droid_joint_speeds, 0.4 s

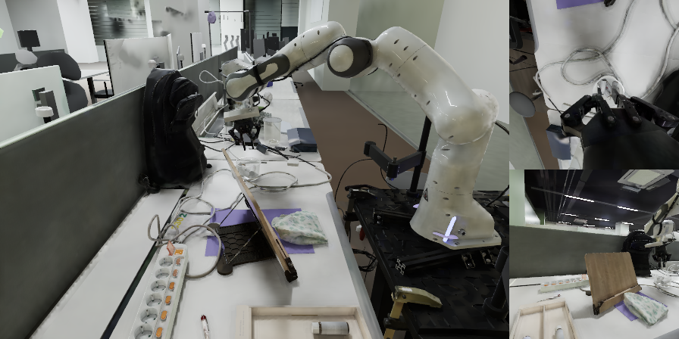R joints -38 54 3 -62 -10 108 56, 571 -463 161, -19 -2 -98, 98 3 -19, 31. Camera 488 801 604, 4 -92 -40, -100 -5 0

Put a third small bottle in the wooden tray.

[-0.02, 0.04, -0.01, 0.01, -0.01, 0.05, 0.02, 0.65]
